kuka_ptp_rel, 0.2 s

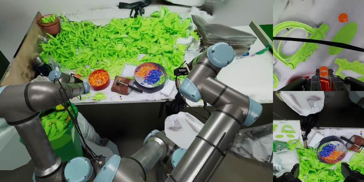R joints 46 -127 111 -94 -70 -40, 371 -303 429, 47 1 -88, 0 100 1, 88. L joints 96 -56 109 -161 -115 54, 635 335 17, 32 -39 -86, 78 62 0, 20. Camera -99 -35 1037, 54 -2 -84, -7 -100 -2

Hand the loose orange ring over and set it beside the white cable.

L: PTP_REL {A1 0.01, A2 -0.01, A3 -0.04, A4 -0.15, A5 0.01, A6 -0.03}
L: GRIP(0.0)
